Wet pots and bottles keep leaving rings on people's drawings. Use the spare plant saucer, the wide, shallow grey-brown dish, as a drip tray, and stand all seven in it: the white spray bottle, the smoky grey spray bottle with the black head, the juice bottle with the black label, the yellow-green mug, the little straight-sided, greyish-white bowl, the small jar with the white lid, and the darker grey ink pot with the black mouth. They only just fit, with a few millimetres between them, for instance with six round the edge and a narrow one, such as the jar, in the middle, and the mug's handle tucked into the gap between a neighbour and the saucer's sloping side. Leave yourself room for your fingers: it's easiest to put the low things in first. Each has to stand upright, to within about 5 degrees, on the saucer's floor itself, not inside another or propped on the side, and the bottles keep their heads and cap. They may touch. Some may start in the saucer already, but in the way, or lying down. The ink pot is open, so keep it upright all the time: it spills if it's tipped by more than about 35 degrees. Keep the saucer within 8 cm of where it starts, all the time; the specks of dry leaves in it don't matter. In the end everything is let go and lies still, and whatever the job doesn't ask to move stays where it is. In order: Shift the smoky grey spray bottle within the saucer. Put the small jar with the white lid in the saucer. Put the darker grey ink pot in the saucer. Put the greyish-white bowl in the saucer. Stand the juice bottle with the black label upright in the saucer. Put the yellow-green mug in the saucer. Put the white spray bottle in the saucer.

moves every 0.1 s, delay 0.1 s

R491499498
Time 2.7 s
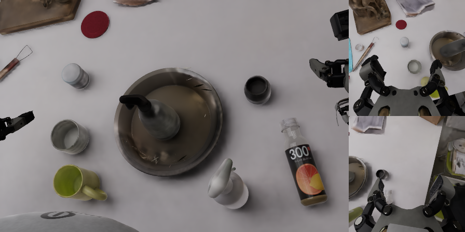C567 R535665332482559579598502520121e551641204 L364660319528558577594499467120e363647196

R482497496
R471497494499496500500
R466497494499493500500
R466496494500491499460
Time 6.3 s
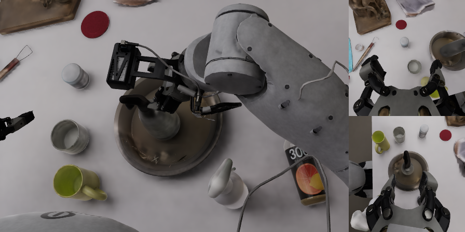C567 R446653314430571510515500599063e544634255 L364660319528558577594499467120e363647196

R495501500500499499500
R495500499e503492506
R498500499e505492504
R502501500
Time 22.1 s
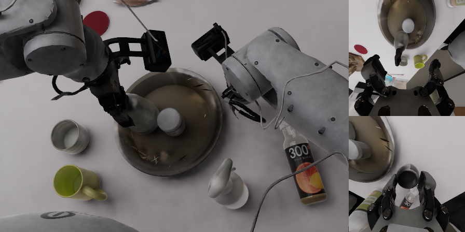C567 R485688328480595526580500560055e551627253 L432656313500600500523500403115e358573293

R477488491501486500490 L470504499501489501500
R471491488502484501490e498492510 L465508497500487501500
R472494488502483501490e497492511 L468511496500487500500
R476496490501483500490 L469512496500486500500
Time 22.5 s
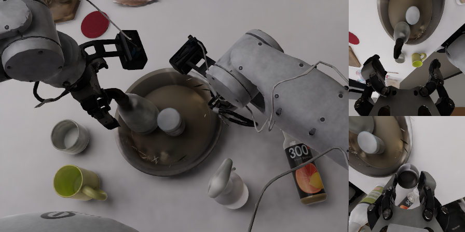C567 R475686322475594521566500575055e550626256 L421658313500600500539501408115e350570289

R476496492501484500490 L468513496499486501500e478499487
R480497493501485500490 L468514496499487501500e479499486
R482497494501484501490 L467513497500487500500
R485496496501484501490e497491511 L468512496500487500500
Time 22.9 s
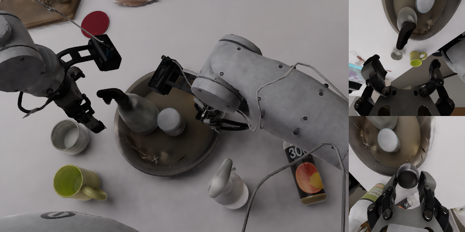C567 R466687317471595514545501589055e547626260 L408663312500600500556500417115e341571284

R487496497501484500490e497489512 L468513495499486500500
R492496500502484500490 L468514495499486500500
R492496501502485501490 L468514496500486500500
R494496501501487500490 L469514495500487500500
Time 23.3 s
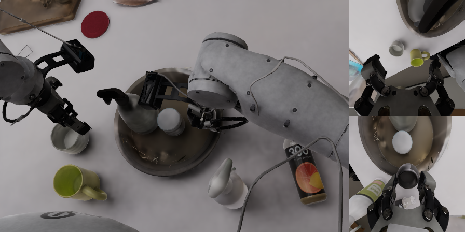C567 R461687314468594507522501598055e546623263 L395668311500600500571500430115e331573277

R494496501501488500490 L469514495499487501500
R494496502501492500490 L471517495499490501500
R494496502501497501490e499492507 L472520496499493500500
R496496502e501491505 L475523495499496500500
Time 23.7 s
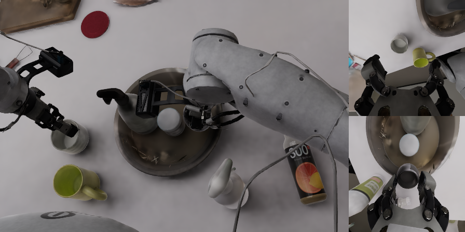C567 R458687312467594501508501600055e544622266 L384674310500600500581501442115e325576270

R500496504 L477524496
R501495505 L483525496e494514493
R501495505 L486525497e496514496
R501496504 L492523497
